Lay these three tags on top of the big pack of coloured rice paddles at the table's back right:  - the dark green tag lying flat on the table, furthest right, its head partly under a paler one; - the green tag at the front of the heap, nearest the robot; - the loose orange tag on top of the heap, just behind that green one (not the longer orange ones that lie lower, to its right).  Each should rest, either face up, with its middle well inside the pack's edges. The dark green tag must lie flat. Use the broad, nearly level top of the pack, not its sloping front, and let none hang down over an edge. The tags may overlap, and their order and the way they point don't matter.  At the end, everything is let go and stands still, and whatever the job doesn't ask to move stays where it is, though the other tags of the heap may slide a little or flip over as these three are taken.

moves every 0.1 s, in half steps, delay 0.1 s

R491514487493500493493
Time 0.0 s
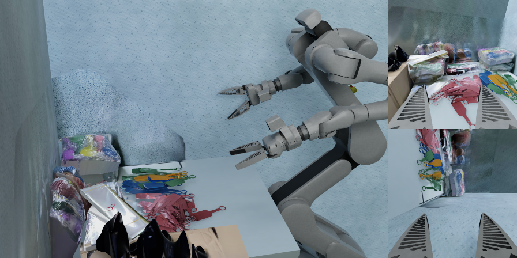C520 R534655747407535491465406497119e689592740 L535666618407537491492502600119e697611633

R483530474483500488493
R467540456472502483482
R458554445466502478487e473618527
R450556438464502476481e457636521
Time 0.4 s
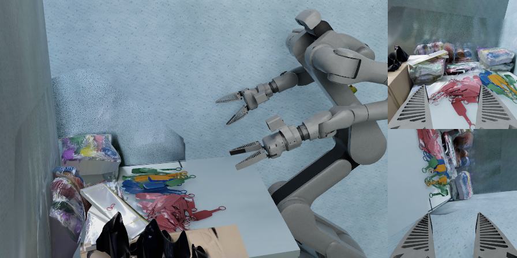C520 R530666740412546485452413514097e685605742 L535666618407537491492502600119e697611633

R449558436464502476488
R447554436462502476480
R445556436462504476487
R443556433462506476483
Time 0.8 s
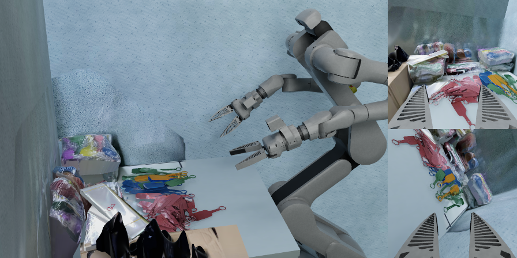C520 R521682725424559472435434537068e670632740 L535666618407537491492502600119e697611633

R445558434463506474490
R445560434463506474490
R443558431461506474500e397576489
R445560430461506472492e400566499
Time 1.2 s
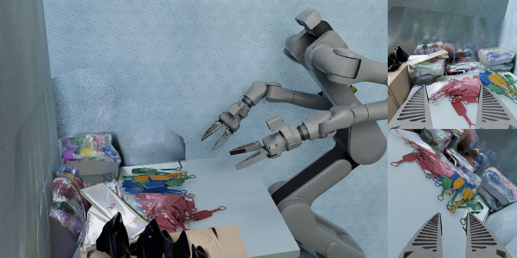C520 R512696712436564458426461554055e651649735 L535666618407537491492502600119e697611633

R447564432465506472495
R449562430467506472493
R452558428467506472495e408536496
R458542445474506479495e428528514
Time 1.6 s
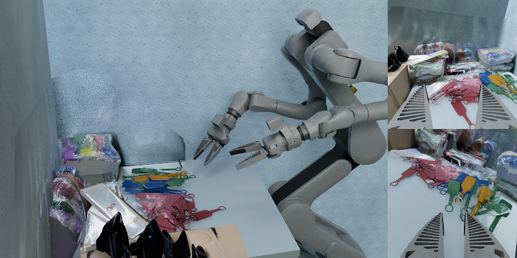C520 R504707700446565447423488563046e637656733 L535666618407537491492502600119e697611633

R468534464484504484500
R482516480491502493500
R491502491e489504505
R496498500e499502510
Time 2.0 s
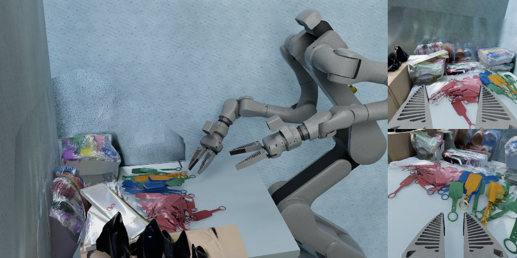C520 R500712696449564443424497565045e629659734 L535666618407537491492502600119e697611633

hold
hold
R498498496
R498498496
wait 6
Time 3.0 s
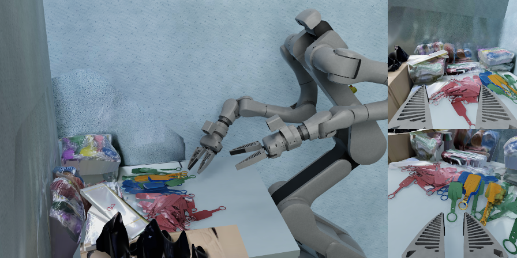C520 R500712695449564443424497565045e628659735 L535666618407537491492502600119e697611633

R503508494
R503516488
R498524484
R492530483e493504509
R490524485500500500495e489506513
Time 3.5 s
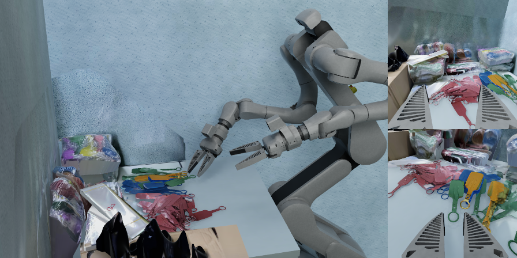C520 R499717692449564443424498565044e628660735 L535666618407537491492502600119e697611633

R489520493502500500495
R493512493
R495504493
R496500496500500500494
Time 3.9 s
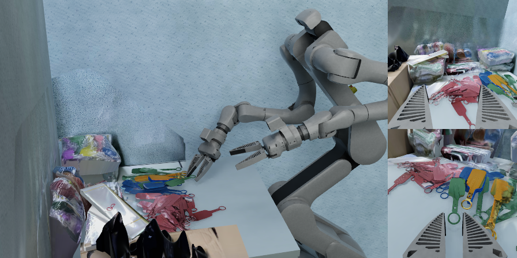C520 R498719691449565443424497565039e627660736 L535666618407537491492502600119e697611633

R498498498500500500494
R500500500500500500488
R500500502500500500488
R500500502500500500488
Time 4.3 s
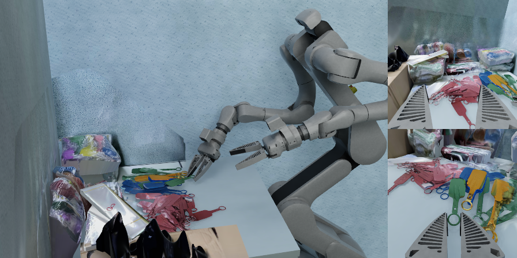C520 R498719691449565443424498565028e626660736 L535666618407537491492502600119e697611633

R500500502500500500488
R500500500500500500494
R500500500500500500494
R500476502500500500494
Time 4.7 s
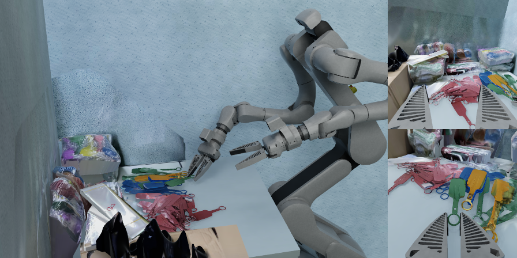C520 R498718691449565443424498565028e627660736 L535666618407537491492502600119e697611633

R500452502500500502504
R498442502
R500448502
R498470504e492504515
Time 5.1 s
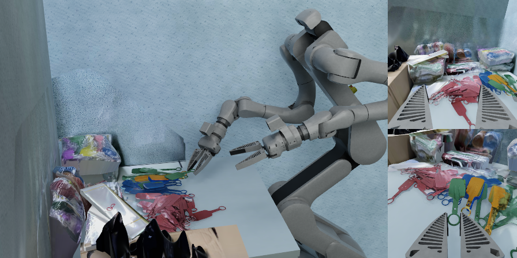C520 R498709691449564443424498565028e626660736 L535666618407537491492502600119e697611633

R498488504e494504515
hold
hold
hold
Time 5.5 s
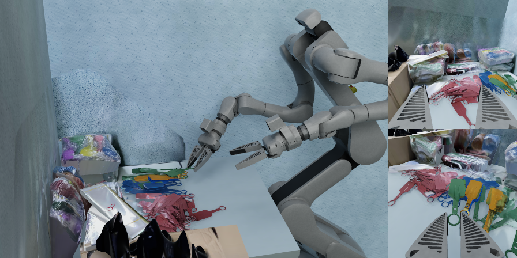C520 R497707691449564443424497565028e623661737 L535666618407537491492502600119e697611633

hold
R478484502498502500500
R453468503498506502500
R421444503498512504500
R403432507498514504500
R391424506495516506500e405504488
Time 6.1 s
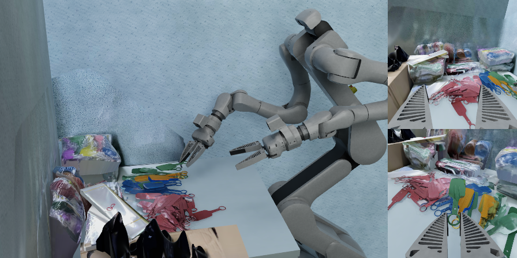C520 R482697692443562446430498571028e612661735 L535666618407537491492502600119e697611633

R387424506495518506500
R385426505498516504500
R383428505500516502500
R379432507500518502500
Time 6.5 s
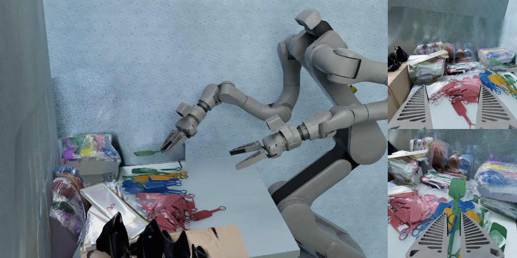C520 R464686693438561451437498578028e595659731 L535666618407537491492502600119e697611633

R377434507500520500500
R373446506502520496500
R369452504507520493500
R367462504509522491500e380404441
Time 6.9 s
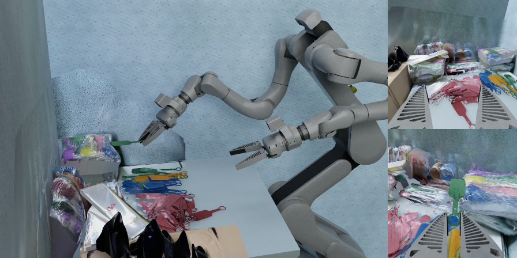C520 R439678694434564461448499586028e573649724 L535666618407537491492502600119e697611633

R367466502509522489500e382384437
R384478495505516489500
R398480495505512490500
R414494493505508490500
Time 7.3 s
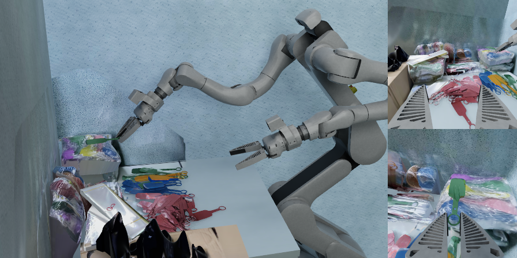C520 R415677696436573475461497592028e551626715 L535666618407537491492502600119e697611633

R425500490505504490500
R447506492503502494500
R465504492502500496500
R481514494
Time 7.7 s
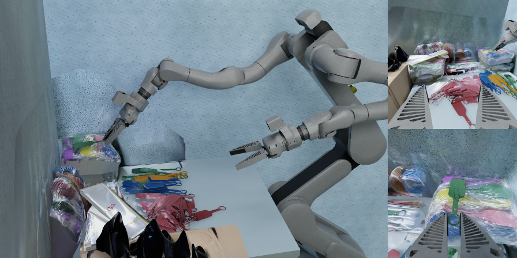C520 R406680695440577478463497593028e541610715 L535666618407537491492502600119e697611633

R486514498502500498500e480466514
R492508499500500498514
R495500506500500500511
R496494502500500502507
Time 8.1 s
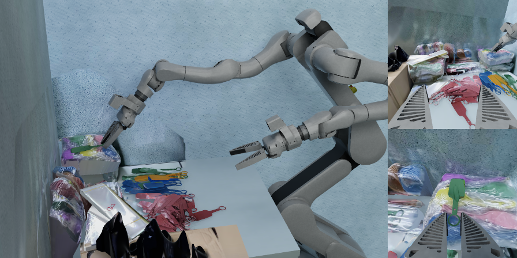C520 R404681695440577478463497593037e538605716 L535666618407537491492502600119e697611633

hold
R504508498
R504508498
R502506498
R502506498
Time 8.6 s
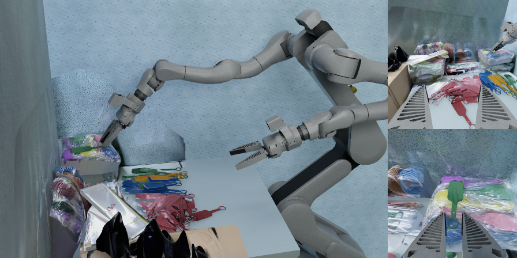C520 R404681695440577478463497593037e538605716 L535666618407537491492502600119e697611633

hold
hold
hold
R516482500498500504500
R532468501497500506500
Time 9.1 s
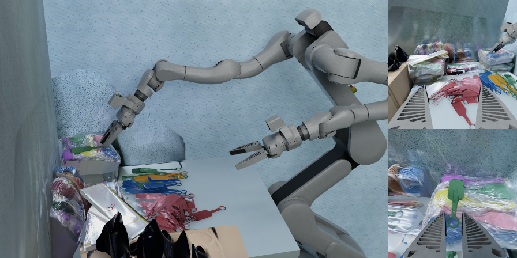C520 R405677695438575478462497593037e543613716 L535666618407537491492502600119e697611633

R568494501495500510500
R590514502493498511500
R619540501491496513500
R630552506490496515500
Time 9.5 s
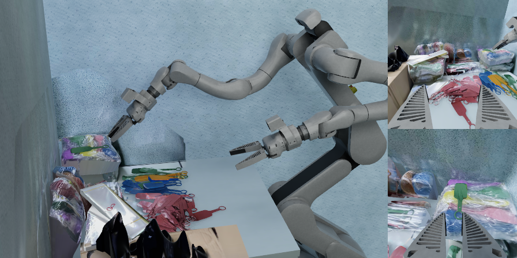C520 R419674694432568473460497592037e557632715 L535666618407537491492502600119e697611633

R636568507493496511500
R632572504495494510500e650596525
R629574502495494508500e646574526
R626576504495494506500
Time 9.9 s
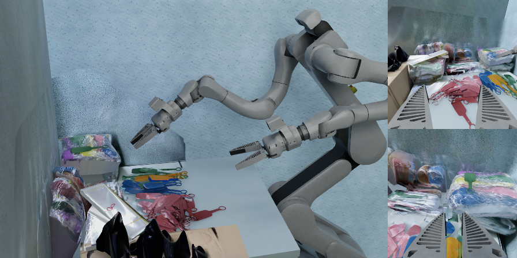C520 R446685694426559466457498590037e588653718 L535666618407537491492502600119e697611633

R625576500496494504500
R623576497498494502500
R623576495498494502505e637514533
R623576495496494502505e634506541
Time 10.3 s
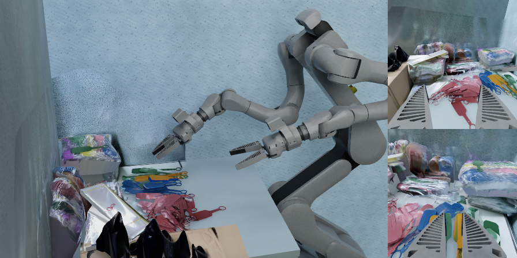C520 R465696693426555462454499589039e612657722 L535666618407537491492502600119e697611633

R620580503
R617578501500496500500
R595560496e589486534
R572548500500496498500e562490537
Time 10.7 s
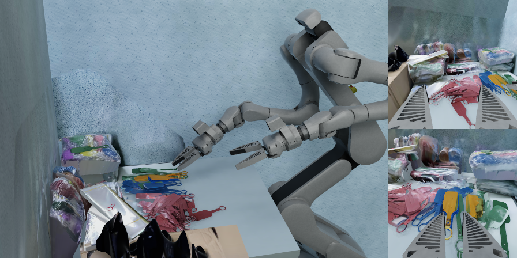C520 R487709693426554459451500587041e633656728 L535666618407537491492502600119e697611633

R540526502
R518512502
R506504501
hold
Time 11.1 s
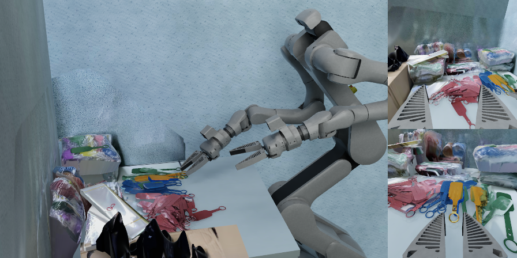C520 R490712693427554459450500587041e637655731 L535666618407537491492502600119e697611633

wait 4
R494508497
R489518495
R481524492
R475522491
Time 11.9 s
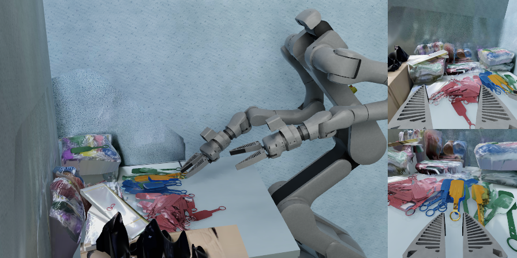C520 R489716691427555458450500587041e636656731 L535666618407537491492502600119e697611633

R477518493e477512512
R478514496e478512516
R486508496
R489502495
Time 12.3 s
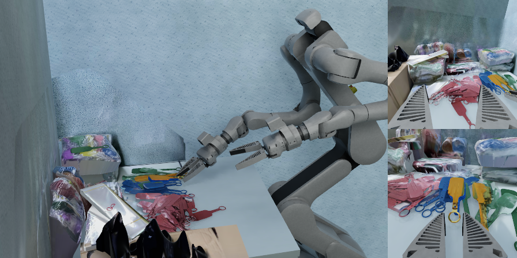C520 R486719691427555459451500587041e633657732 L535666618407537491492502600119e697611633

R492498495500500502494
R494498497498500500494
R496498498498500500488
R498500500500500500488
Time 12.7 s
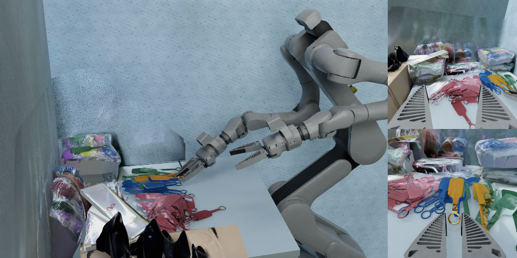C520 R486719690427554458450500587031e632658732 L535666618407537491492502600119e697611633

R498500502500500500488
R496500502500500500488
R496500502500500500494
R498500502500500500494
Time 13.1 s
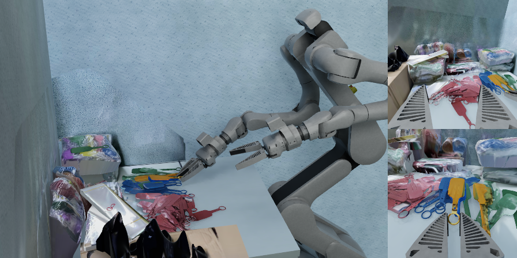C520 R486719690427554458450500587027e632658732 L535666618407537491492502600119e697611633

R498476502500500500494
R498452502500500500504
R498444500
R500450502
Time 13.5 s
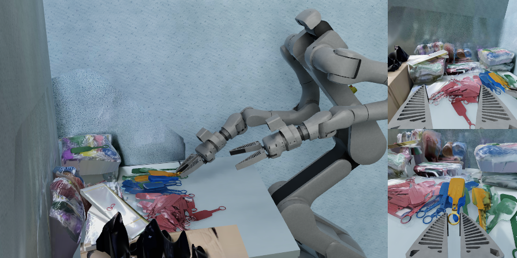C520 R485710690427554458450501587027e632658732 L535666618407537491492502600119e697611633

R500472502
R500490502e499502510
Re499504510
hold
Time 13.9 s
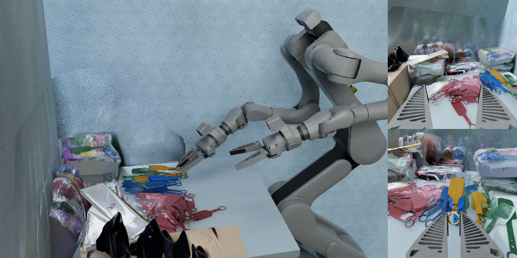C520 R486708690427554458450500587027e632658733 L535666618407537491492502600119e697611633

hold
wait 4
R477480506500502502500
R454462513
R423438520497504506500
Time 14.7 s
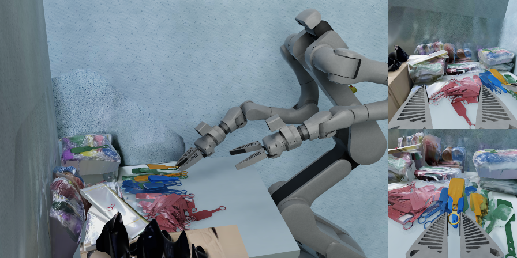C520 R482704690427554458451500587027e627659733 L535666618407537491492502600119e697611633

R400424531497506508500
R390418528497508506500
R386416528500508502500
R382420527500508500500
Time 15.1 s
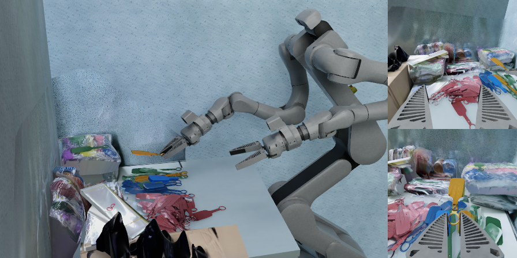C520 R462690695424551461454501589027e609660731 L535666618407537491492502600119e697611633

R378422533502510498500
R374432532507510493500
R370436530509510489500
R364448531512512483500
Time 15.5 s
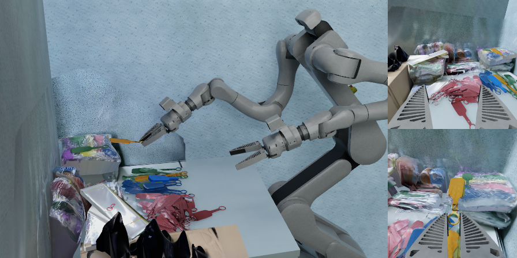C520 R439679700425557467460500592027e580653728 L535666618407537491492502600119e697611633

R362456529513512477500
R372464526513510477500
R383468525512508481500
R401486519508506485500e402368473
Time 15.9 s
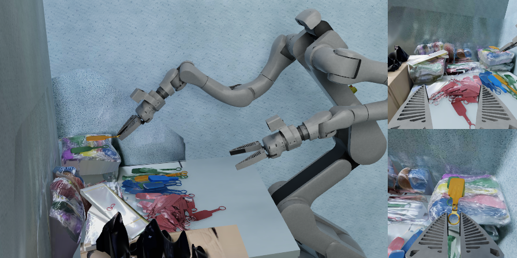C520 R416676705434572478466498594027e551633725 L535666618407537491492502600119e697611633

R414494511505504489500e420366477
R442506500505500492500
R460508498502500496500
R478516498500500496500
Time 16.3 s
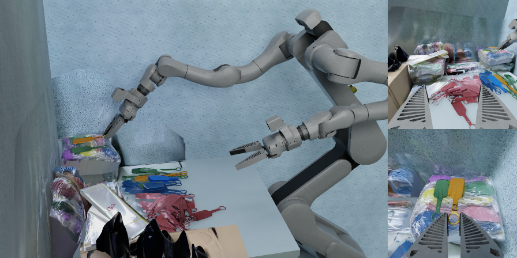C520 R403679708439577482468497595027e538611723 L535666618407537491492502600119e697611633

R487518494
R492508495500500498514
R496502498500500500511e494482499
R496496496498500500507
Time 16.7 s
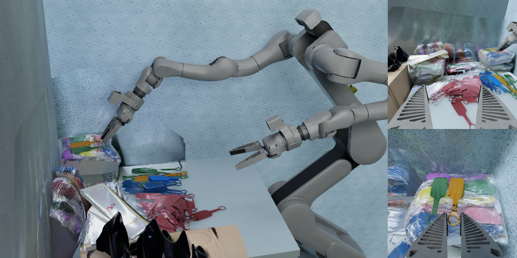C520 R402681707440578482468497595036e535605723 L535666618407537491492502600119e697611633

R500500496
Re500504502
hold
R502506504
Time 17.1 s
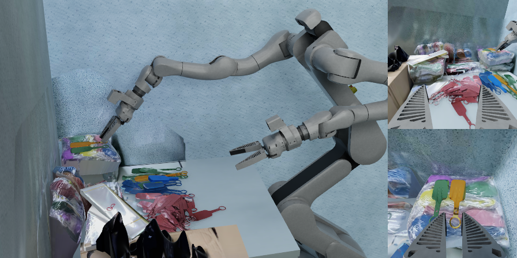C520 R401680707440578482467497595036e535604722 L535666618407537491492502600119e697611633

R502506502
R502506500
hold
hold
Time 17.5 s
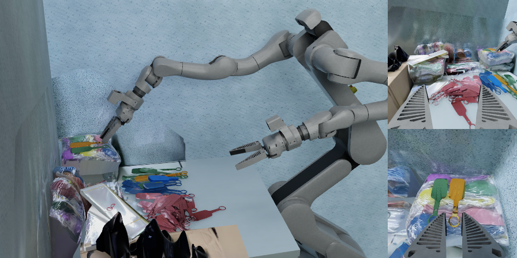C520 R402679707440578482468497595036e538610723 L535666618407537491492502600119e697611633

R518484502500500504500
R536468504497500508500
R577500516495504511500e584660503
R603532529494508515500
R631562534494510515500e646670504
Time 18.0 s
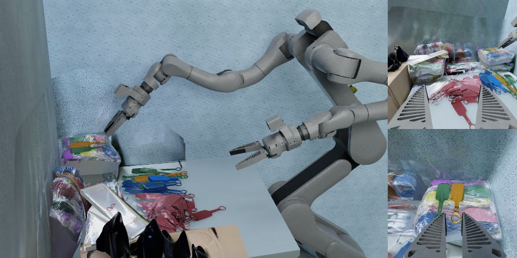C520 R414674710430569481471497596036e553631723 L535666618407537491492502600119e697611633

R645576534494510513500e665646496
R643590532495510506500
R634590529496510500500
R627590530499510494505
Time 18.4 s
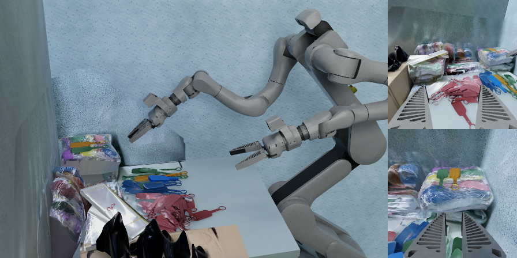C520 R439688716426565484477499597037e580652722 L535666618407537491492502600119e697611633

R624592530501510492505
R621592531501510492505
R621592531501510490500
R619592531501512488500
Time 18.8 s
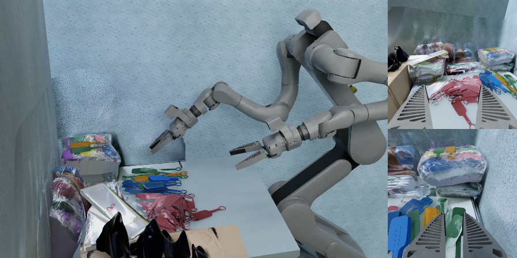C520 R459702721428568488483500599041e599656720 L535666618407537491492502600119e697611633

R618590529501512488500
R596572523501508490500
R574558518501506490500
R541532511501502494500
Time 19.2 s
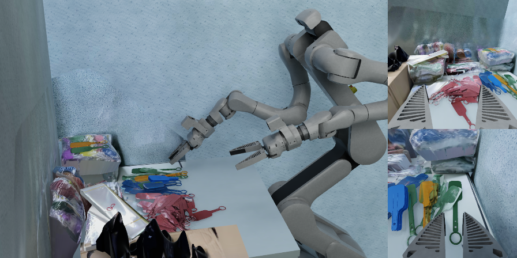C520 R478716725432573492489500599041e615656718 L535666618407537491492502600119e697611633

R517514506e515502510
R506504505
R506504505
R504504500
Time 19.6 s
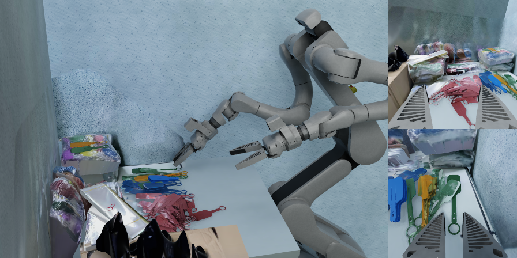C520 R478716726432573493489500599041e617656719 L535666618407537491492502600119e697611633

R504504498
R504504498
R504504500
R504504500
R504504500
R504504500
R504504500
R504504500
R504504500
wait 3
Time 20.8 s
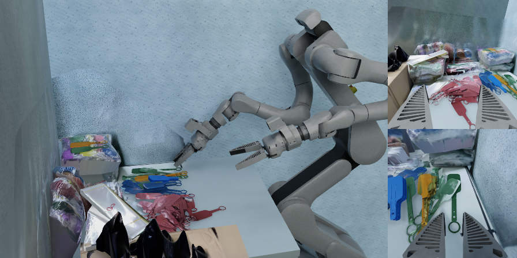C520 R479717726432573493489500599041e616656719 L535666618407537491492502600119e697611633

hold
R480508498500500500495
R462516498500500500495
R450514501500502502492
R448512498500502502495
R468508497e478508516
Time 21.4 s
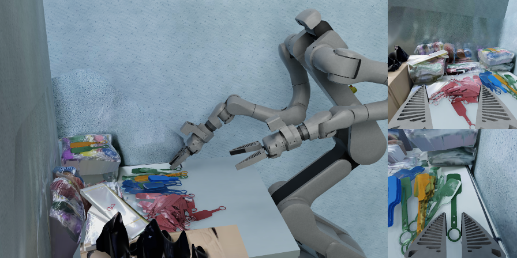C520 R472722725433574493490501599032e612657719 L535666618407537491492502600119e697611633

R488502501e497510524
R503504508
R508504505
R508504499
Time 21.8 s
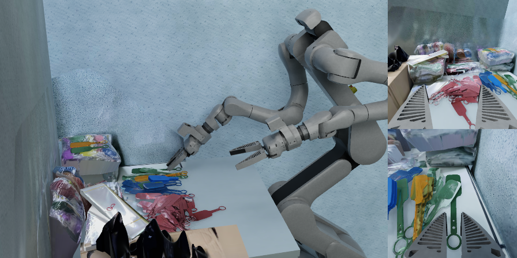C520 R472722725433574493490500599032e611658721 L535666618407537491492502600119e697611633

R506504499
R506504499e510508519
R508506501e510508523
R508506505502500500495
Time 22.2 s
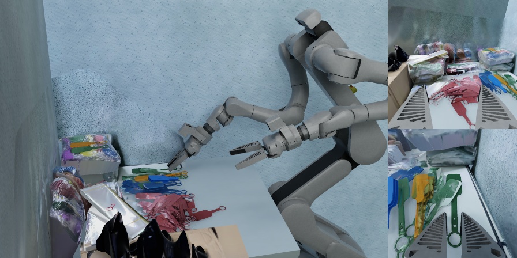C520 R472722725432573492490501599032e612658723 L535666618407537491492502600119e697611633

R506506505502500500495
R506506503502500498492
R504506502500500498492
R504506504500500498492
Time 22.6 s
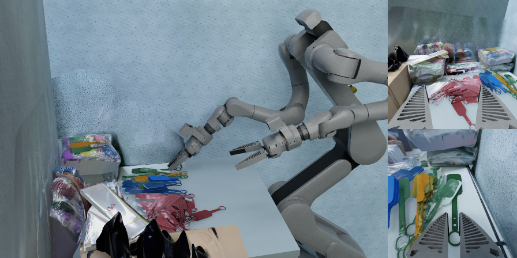C520 R472722725432573493489500599021e613659724 L535666618407537491492502600119e697611633

R504506504500500498492
R504504504500500498492
R504504504500500498493
R502504504500502498494
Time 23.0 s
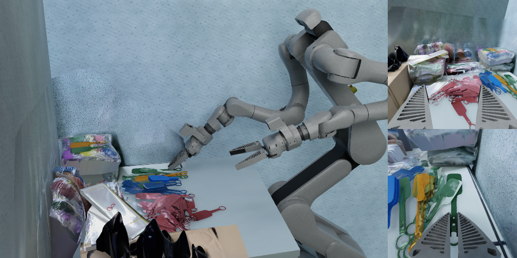C520 R473723725432573492489500599010e613659724 L535666618407537491492502600119e697611633

R502504504500502498495
R502504504500500498495
R502504504502500500495
R502504504500500500495
